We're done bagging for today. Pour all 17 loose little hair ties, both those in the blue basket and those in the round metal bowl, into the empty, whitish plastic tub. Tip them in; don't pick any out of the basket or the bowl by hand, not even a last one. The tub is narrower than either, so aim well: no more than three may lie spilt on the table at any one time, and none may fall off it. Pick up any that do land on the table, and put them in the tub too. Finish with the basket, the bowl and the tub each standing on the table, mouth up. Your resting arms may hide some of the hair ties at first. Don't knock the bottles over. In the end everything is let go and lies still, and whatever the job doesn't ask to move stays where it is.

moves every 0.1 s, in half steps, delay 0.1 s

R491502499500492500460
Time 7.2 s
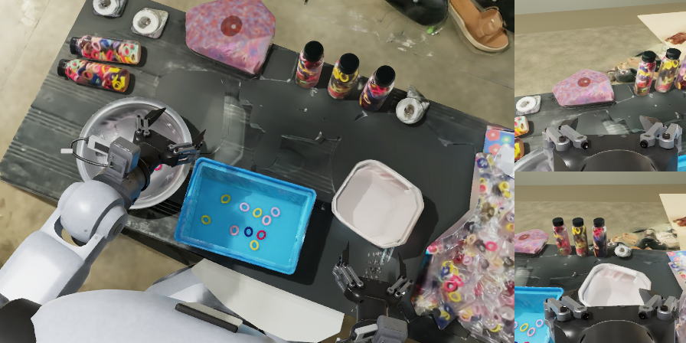C578 R546760270518558579597502476090e525685125 L461763331540560570587500450090e381705204

R480506499499484498460
R470510495497474497466
R458514493496466495486
R452516493496458495500
R448516495496454495500
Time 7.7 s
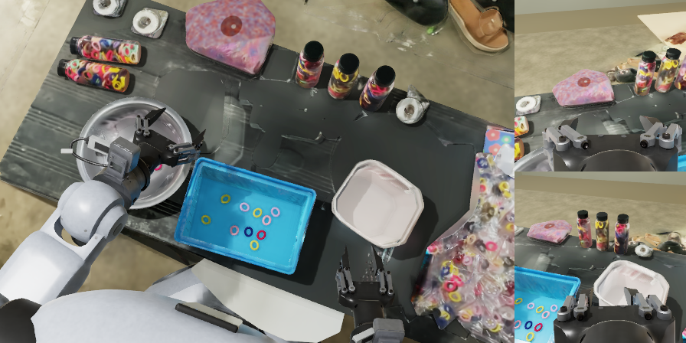C578 R538762269502559581600500498047e535682125 L461763331540560570587500450090e381705204

R453516495497454493500
R451516496496454495500
R451518496496454495500
R452518498498456494500
R450520494496456495500
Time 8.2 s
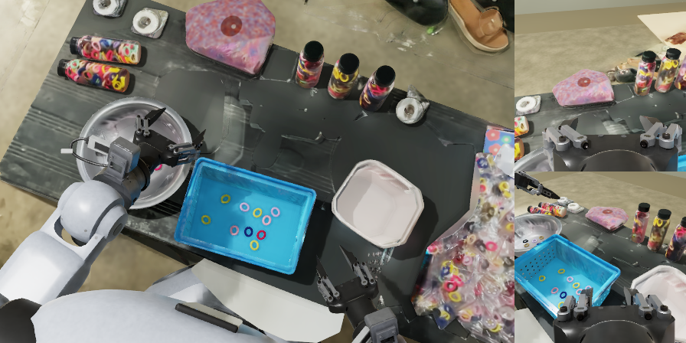C578 R524766267472562573592497539047e556681132 L461763331540560570587500450090e381705204

R450520494496454495500
R452522498497454493500
R452522498498454494500
R449522497496454495500
R452526498496456495500
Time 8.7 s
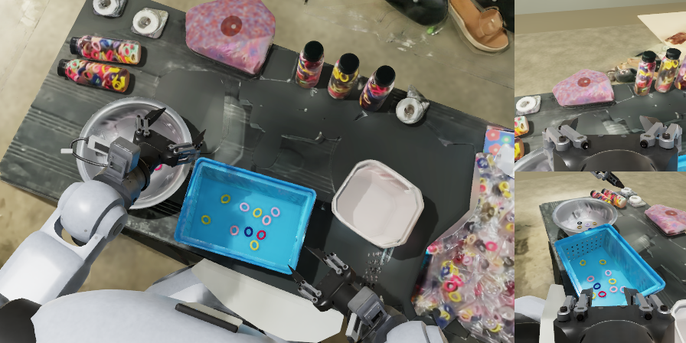C578 R510771265447566553568495573047e569686145 L461763331540560570587500450090e381705204

R450530498496456495500
R448532499498456494500
R451534502499462496500
R456536503499468496500
R467540503499482498500
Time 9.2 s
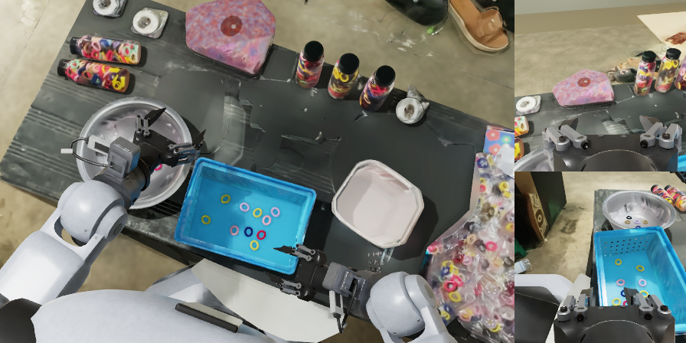C578 R497779264435570528535495593047e572696162 L461763331540560570587500450090e381705204

R472542505
R487530499
R496510500
hold
hold
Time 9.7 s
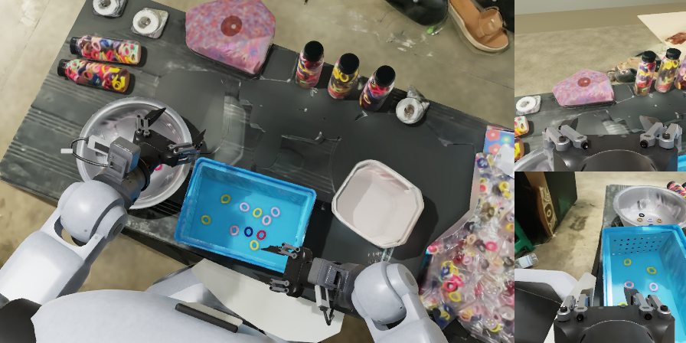C578 R493785264433570525531496595047e569701167 L461763331540560570587500450090e381705204

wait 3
R495518504
R490538508
R486552508
R487558505
R491548504
R492536501
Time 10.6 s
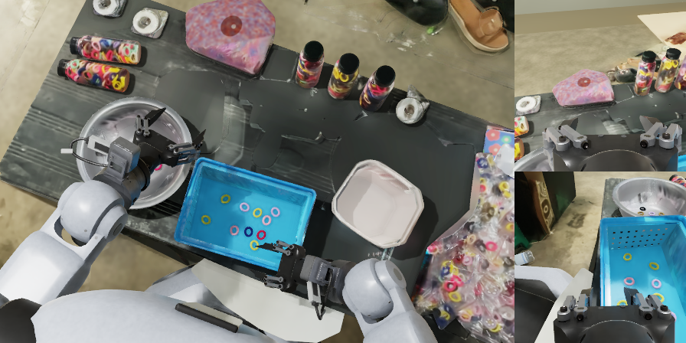C578 R490796266433570525530495595047e566705171 L461763331540560570587500450090e381705204

R496518501497500499460
R497506499497500499460
R501502502500500500465
R500500500500500500484
hold
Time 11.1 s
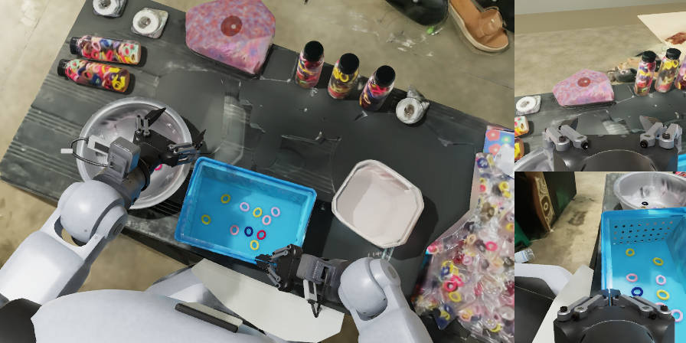C578 R489799266434571524530496595002e564707172 L461763331540560570587500450090e381705204

hold
hold
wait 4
R502480499499498498499
R506458498500496494499
R515430500500490485499
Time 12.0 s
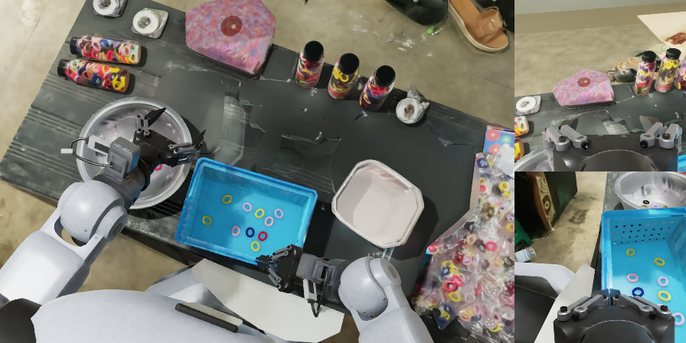C578 R490797265435572523530497595002e565706172 L461763331540560570587500450090e381705204

R520412501501486480499
R528400506503482475499
R535402506505480470499
R543406511509478468499
R546410512510478470499
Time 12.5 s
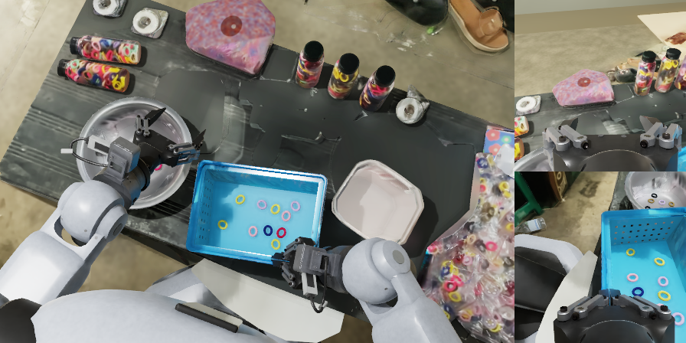C578 R500777264451586514515492599002e576699176 L461763331540560570587500450090e381705204

R555418515512480470499
R561424517515482468499
R568430518518484469499
R570434519521482472499
R581444524524484473499
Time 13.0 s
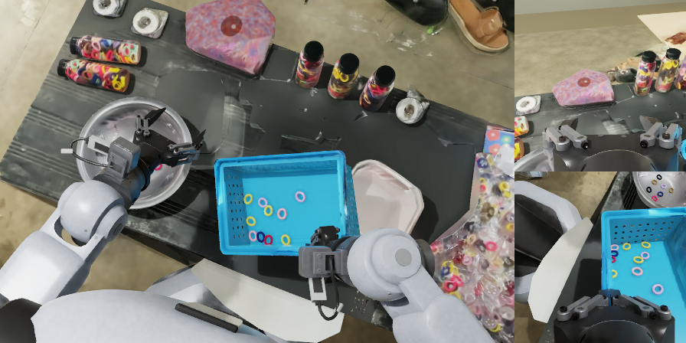C578 R516759268475595519495479598002e588688182 L461763331540560570587500450090e381705204

R583450525524484473499e545428484
R589458529526486474499e543420472
R592466530530486477499
R595478527528488478499
R597484528528490478499
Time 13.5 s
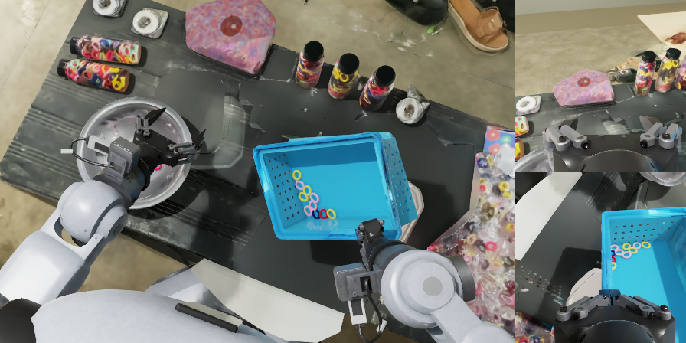C578 R539748275493591540476460588002e597670175 L461763331540560570587500450090e381705204

R596492531529490480499
R599498527529490480499
R600508525529490480499
R600514525529490480499
R597522522527490481499
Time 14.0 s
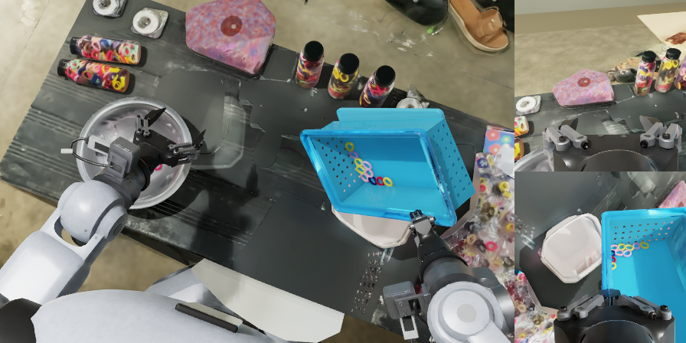C578 R564746284503577564459442571002e601651166 L461763331540560570587500450090e381705204

R597526522529490480499
R587528517525490481499
R582530511521492483499
R560522510518494486499
R548518507513496490499
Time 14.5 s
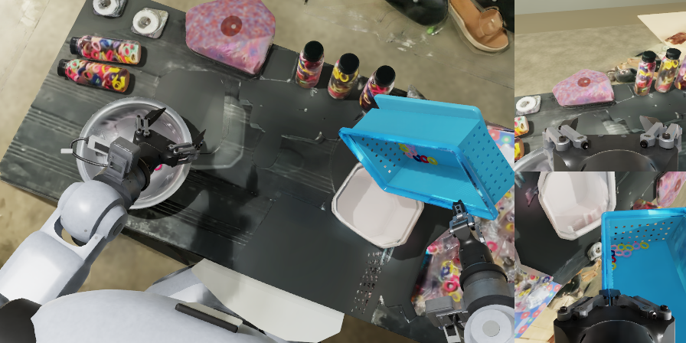C578 R584751290506558581443435551002e601648165 L461763331540560570587500450090e381705204

R523510504507498495499
R511504500
hold
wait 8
R497500497507500495499
R493502492512500491499
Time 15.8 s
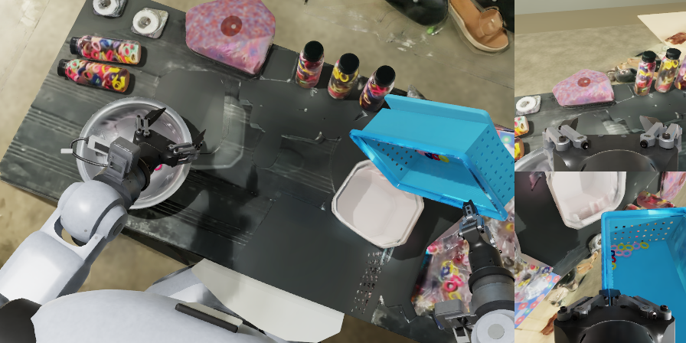C578 R588753291508553584440435547002e600651164 L461763331540560570587500450090e381705204

R484514481515498488499
R481516475519498484499
R477518470521498483499
R479520470523498482499
R484520472519498484499e467556472
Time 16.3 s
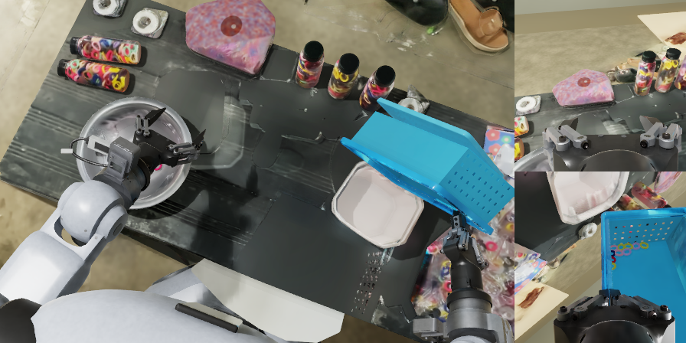C578 R584753287512535593430437533002e597659162 L461763331540560570587500450090e381705204

R487522473514500486499e447564448
R495514476516502485499
R497514477516502487499
R499516477516502487499
R497512477516502487499e409566446
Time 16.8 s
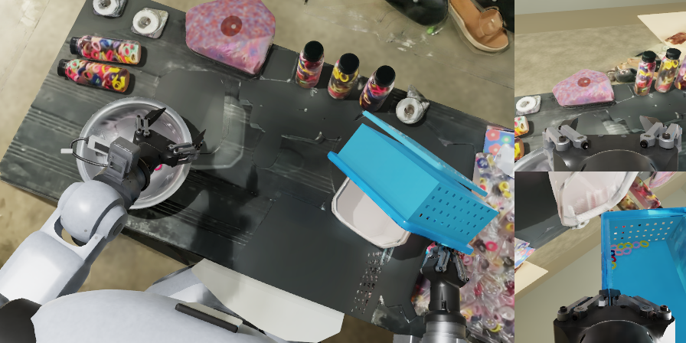C578 R578756282513517598421442521002e583675151 L461763331540560570587500450090e381705204

R499514475516502487499
R500516474516502487499
R499516475514502486499e396560472
R499516475514502486499
R501518476515502488499
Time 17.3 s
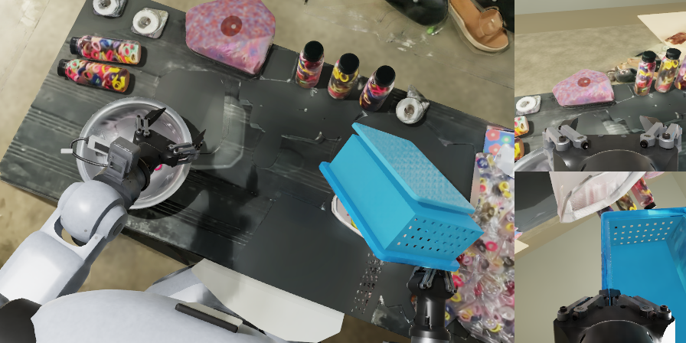C578 R574758277512499599414450510002e559691142 L461763331540560570587500450090e381705204

R503518480515502488499e396558509
R508512488509504494499e430538508
R517510493
R511500500
R503500501
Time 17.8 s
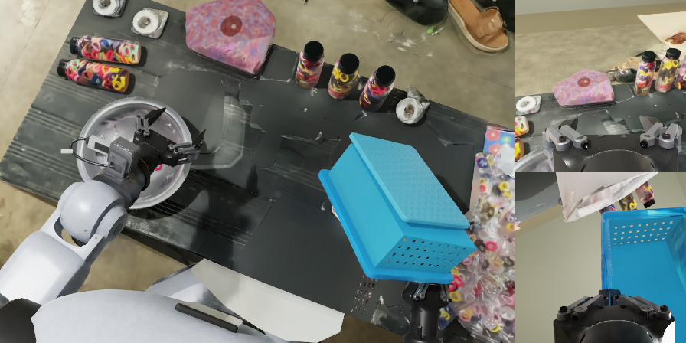C578 R574761273513490599411455507002e543699142 L461763331540560570587500450090e381705204

hold
R504502500
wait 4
R491490504494498507499
R481480506488496513499
R455468507480494521499e484456448
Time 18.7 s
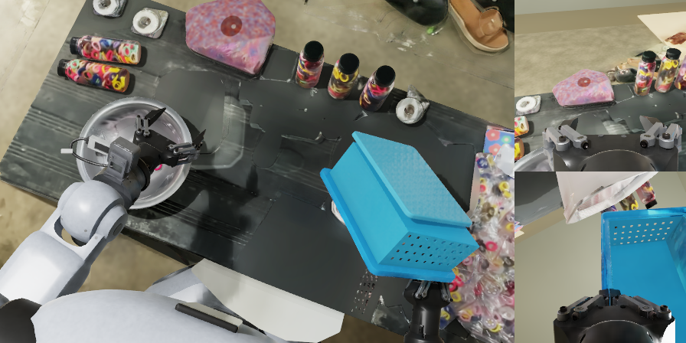C578 R574760274513495599413451509002e544697140 L461763331540560570587500450090e381705204

R440466507472494528499e479448442
R430462502473496534499
R423468501471494535499
R414482495469494536499
R413490492469496536499
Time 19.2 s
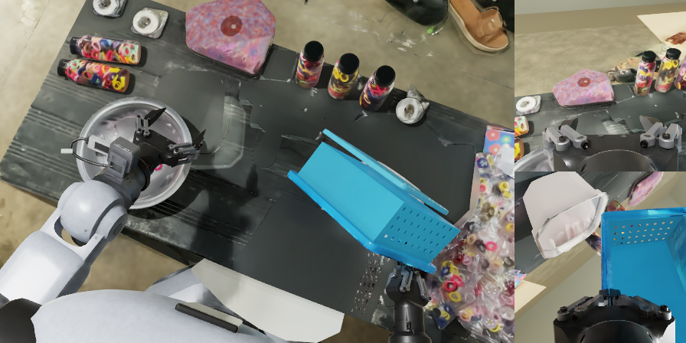C578 R558757274507525596430433523002e544685129 L461763331540560570587500450090e381705204

R412500490467500537499
R409506489467500537499
R409512489469502536499
R413516487469504536499
R414520489468504539499e493524514
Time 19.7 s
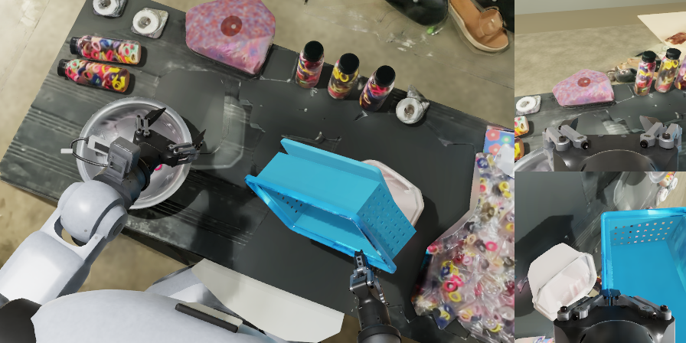C578 R537762269494555583455424547002e544681126 L461763331540560570587500450090e381705204

R417522492469506536499e493534520
R422524494468506534499
R420528493467506537499
R428528497469508536499
R430532498469510536499
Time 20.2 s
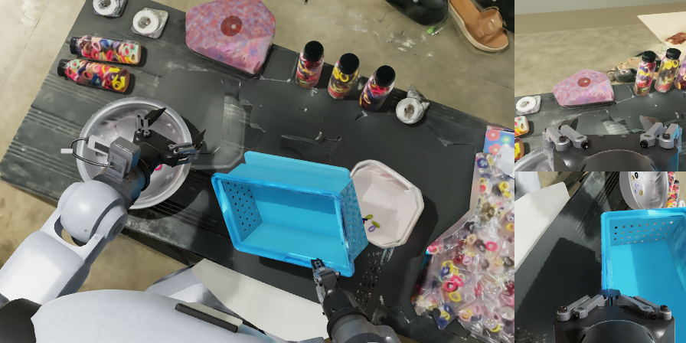C578 R517770265477574563484434573002e540691132 L461763331540560570587500450090e381705204

R435538498467510537499
R437540499467512537499
R445544503467512535499
R446546504467512535499
R455546507470512533499
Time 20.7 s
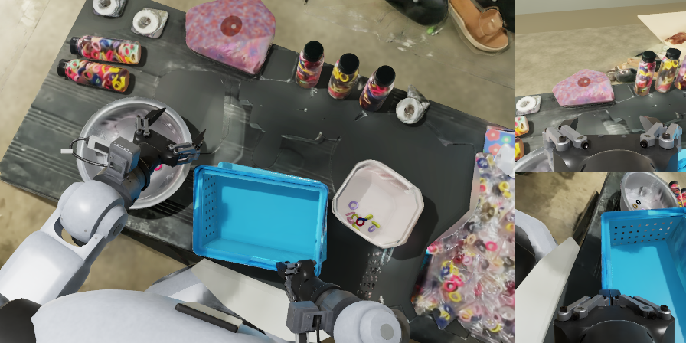C578 R500780263456580541511459591002e533704145 L461763331540560570587500450090e381705204

R460546507472510533499e512534558
R473544507474510527499e528526554
R480544504477508522499
R481542501480506519499
R483538505485506517499e523512536
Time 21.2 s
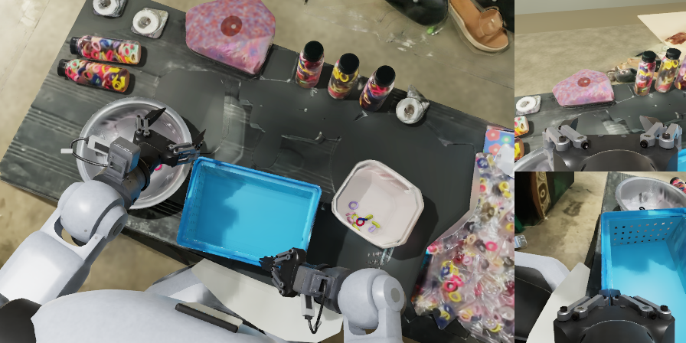C578 R492790265439574528527486595002e534712158 L461763331540560570587500450090e381705204

R489532504490504513499e534506527
R497534497490502508499
R495526498493502505499
R494520500
R492510501e518500508
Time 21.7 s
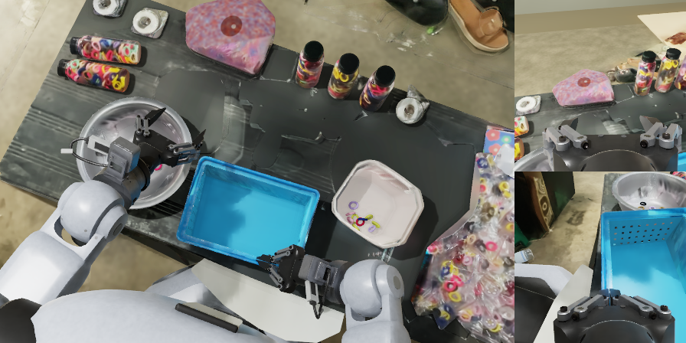C578 R490798266434571525531496595002e537714164 L461763331540560570587500450090e381705204

R494504500e519498503
R499502496
R497500497
hold
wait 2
R497500499500500500540 L478506500497498497460
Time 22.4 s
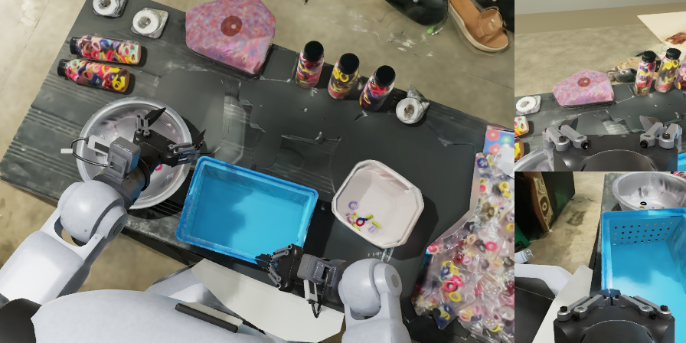C578 R490798266434571525531496595002e539714165 L461763331540560570587500450090e381704204

R497500499500500500540 L455512501493496492460
R499502498500500500536 L417522503489492489467
R499502498500500500517 L395530505488488485485e456466492
R505478496500500500506e521492494 L375538505485486484495e451462496
R509456494e532486487 L368542503483488483500
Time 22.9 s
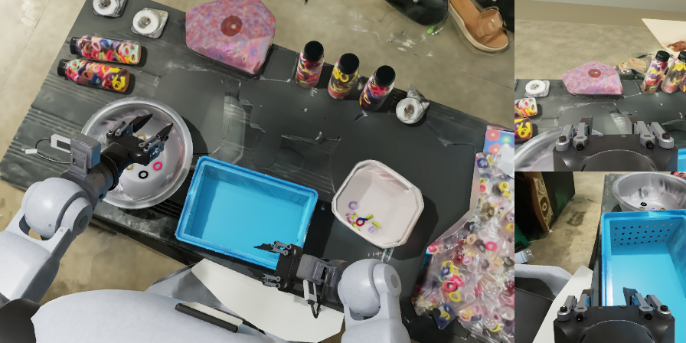C578 R489798266434571525531496595045e540713164 L446767332543560567589485456047e375700203

R527426491500508500500 L364544505481488484500
R534406489501516502500 L363544507481486484500
R556408484501528502500 L366550508483486483500
R567416484501538502500 L367556506483486485500
R579436477501544502500 L380560507487488488500
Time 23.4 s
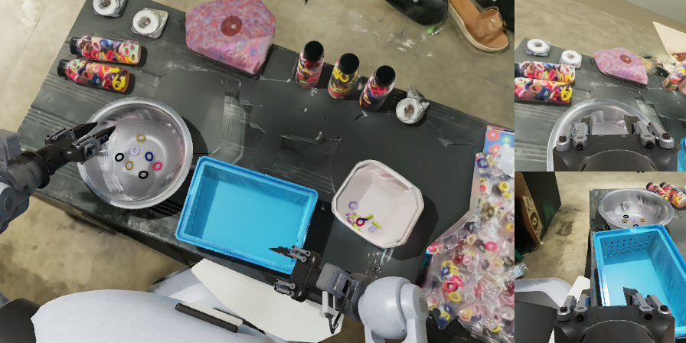C578 R498778263437569535546497589046e543706152 L415777333548563561588463469047e367694205

R585448475501546504500e475436411 L399560510490492491500e475494545
R594468471501546502500e469438422 L436560508494494496500e485502543
R598480472500544500500 L468558506
R595490473499542503500 L496536500
R591498475499538503500 L496512501
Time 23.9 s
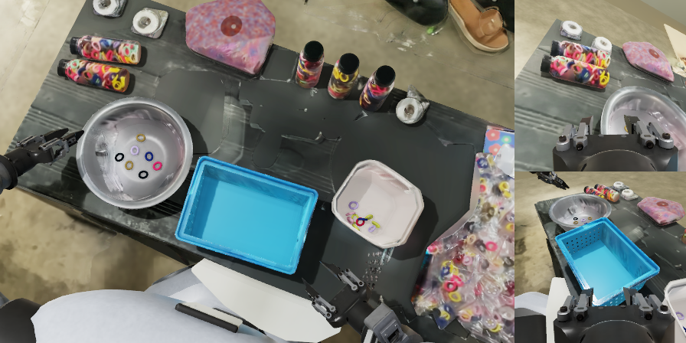C578 R520768258454567558577499563046e535693133 L398791334548563560587457476047e364694212

R579504477500528500500
R567508480500520500500
R539506489498510501500
R514504497
hold
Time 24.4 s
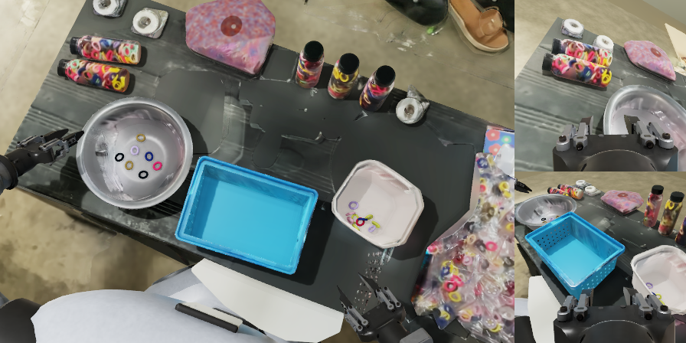C578 R535769254465567565588500548046e528689128 L398791335548564560587457476047e364695213

hold
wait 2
L510518503
L519534505500502500500
L528548506
L528554506
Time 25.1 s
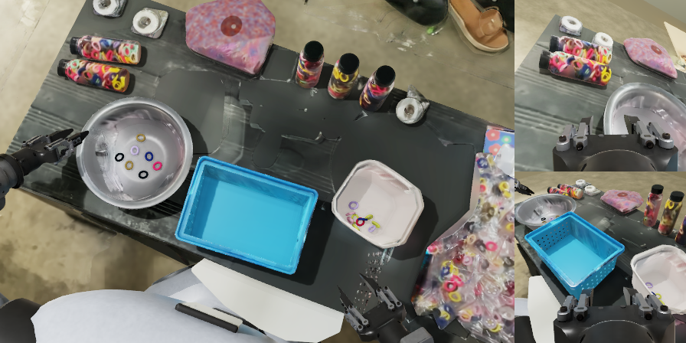C578 R535769254465567565588500548046e528689128 L400796336549564560587457475047e365697216

L525544503
L520532501
L511518500499500498460
L504508499499500498460
L499502498500498500465
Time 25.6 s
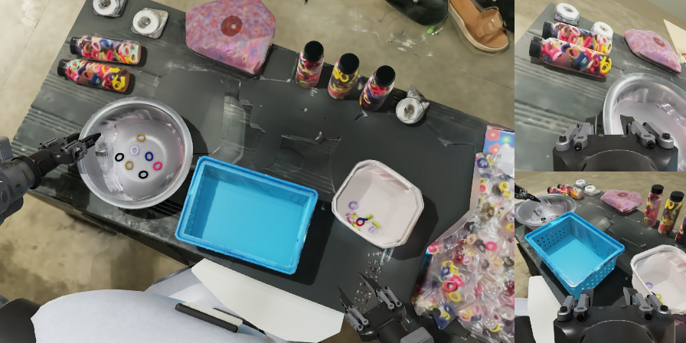C578 R535769254465567565588500548046e528689128 L404803337549563560586456475025e369701220

L502500499500498500485
L501502497500500500494
L499502498500500500494
L499502498500500500494
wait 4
L501480502
L502458506
